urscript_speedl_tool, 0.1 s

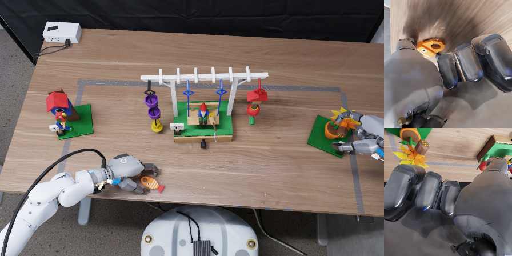R 410 855 391, -51 85 15, -35 -5 -94, 66, tips -54 -127 238, -52 -204 238, -20 -146 137, 1 -146 132, 19 -154 122. L -146 1124 336, 42 89 -19, 42 0 91, 47, tips -39 142 234, -37 198 235, -8 146 136, 12 148 130, 31 153 121. Camera 1133, 0 90 43, 100 0 0

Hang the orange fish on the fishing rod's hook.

speedl(in_tool([0.000, 0.000, 0.000, 0.00, 0.00, 0.00]), a=5) # right
rq_move(72) # right
set_thumb([0.000, 0.000, 0.000]) # right
set_index([0.000, 0.000, 0.000]) # right
set_middle([0.000, 0.000, 0.000]) # right
set_ring([0.000, 0.000, 0.000]) # right
set_little([0.000, 0.000, 0.000]) # right
speedl(in_tool([0.000, 0.000, 0.000, 0.00, 0.00, 0.00]), a=5) # left
rq_move(133) # left
set_thumb([0.000, 0.000, 0.000]) # left
set_index([-0.003, 0.009, 0.001]) # left
set_middle([0.000, 0.000, 0.000]) # left
set_ring([0.000, 0.000, 0.000]) # left
set_little([0.000, 0.000, 0.000]) # left
